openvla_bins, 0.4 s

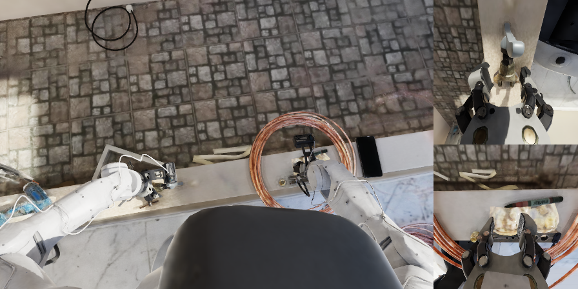R 321 75 1188, -5 -9 99, 99 -14 4, 52. L -215 148 1133, 30 16 94, 22 95 -24, 60. Camera 1194, 0 -24 -97

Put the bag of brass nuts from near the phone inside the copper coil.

128 129 130 128 128 128 25 132 130 140 128 128 128 130
